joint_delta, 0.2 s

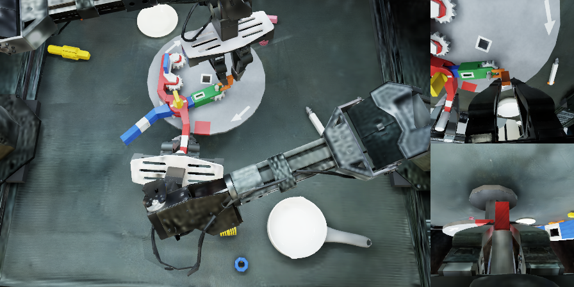R joints 20 45 -37 -41 100 -66, -34 39 124, 72 -5 -70, 6 100 -1, 12. L joints 12 34 -35 -8 90 -102, 75 -43 163, -13 -5 -99, 40 -92 0, 12. Camera -263 -23 776, 33 1 -95, 2 -100 0

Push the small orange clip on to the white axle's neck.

R500500500500500500488 L498488522500488498488
